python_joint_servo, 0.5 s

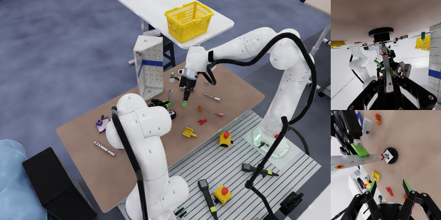R joints 24 6 4 -127 40 121 -36, 398 -68 78, -30 48 -83, 57 -61 -56, 87. L joints -13 14 -3 -134 -96 100 -29, 431 30 126, -9 -99 -8, 100 -9 0, 18. Camera -274 578 1171, 50 -38 -78, -60 -80 0
right.servo_j([0.412, 0.101, 0.072, -2.222, 0.693, 2.107, -0.624])
right.gripper.move(0.087)
left.servo_j([-0.222, 0.244, -0.060, -2.347, -1.668, 1.747, -0.506])
left.gripper.move(0.018)

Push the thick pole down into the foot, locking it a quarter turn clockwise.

right.gripper.move(0.088)
left.servo_j([-0.230, 0.278, -0.063, -2.348, -1.679, 1.778, -0.463])
left.gripper.move(0.000)
